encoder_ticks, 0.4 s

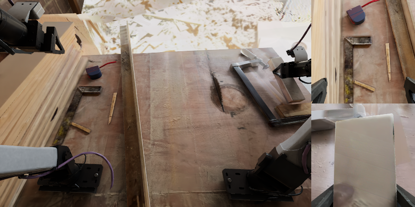R joints -37 128 92 -21 -28 -38, 476 -565 75, 67 8 -74, 14 -99 2, 54. L joints 13 73 89 -75 6 11, 282 347 318, 52 1 -85, 0 -100 -1, 89. Camera -83 3 562, 59 4 -81, 4 -100 -2
1622,3502,3098,1808,1726,1621,54,2199,2880,3065,1189,2118,2179,89

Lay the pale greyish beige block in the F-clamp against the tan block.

1632,3557,3144,1746,1763,1598,14,2199,2880,3065,1189,2118,2179,89
